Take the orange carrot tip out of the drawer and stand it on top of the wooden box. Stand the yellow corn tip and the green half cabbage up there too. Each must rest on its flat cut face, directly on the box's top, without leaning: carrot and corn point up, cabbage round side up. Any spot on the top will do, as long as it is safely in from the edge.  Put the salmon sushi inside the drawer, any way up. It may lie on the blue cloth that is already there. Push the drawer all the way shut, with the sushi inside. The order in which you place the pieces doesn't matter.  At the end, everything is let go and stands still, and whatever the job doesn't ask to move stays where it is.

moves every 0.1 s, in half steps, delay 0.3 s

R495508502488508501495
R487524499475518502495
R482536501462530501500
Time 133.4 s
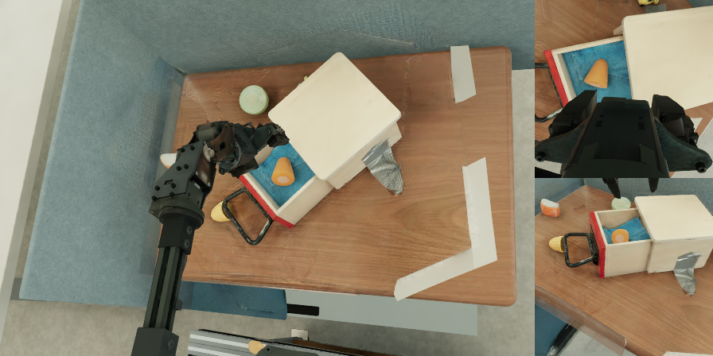C565 R444656311514595528415526455049

R472554499448538499500
R471562500450536495500
R474566499456532491500
R489564495472520494500
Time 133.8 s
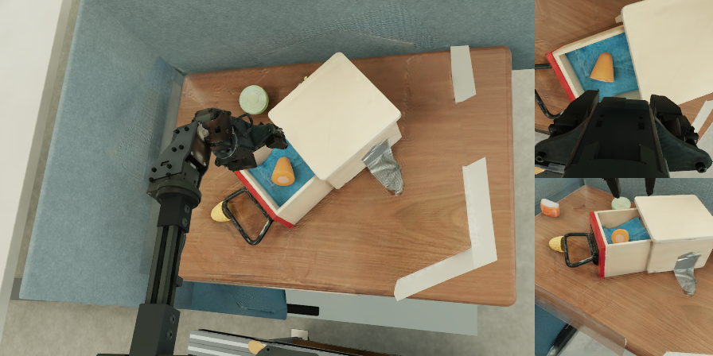C565 R443658311516598509407518467045

R501558494486506496500
R504536491492504499500
R501518492494502499500
R500512491
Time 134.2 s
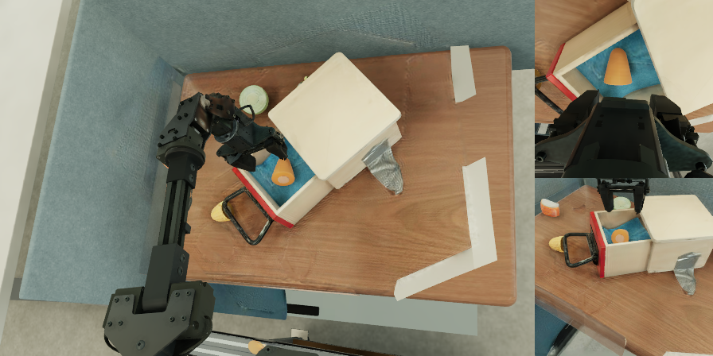C565 R440668311519597483403516481045

R499512493
R501512492
R501512492
R499510493
R500506496
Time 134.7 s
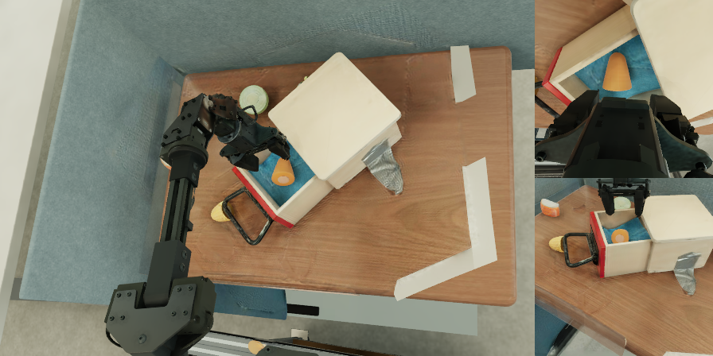C565 R440670311520597483403516481045

hold
hold
hold
R499516497499500502500
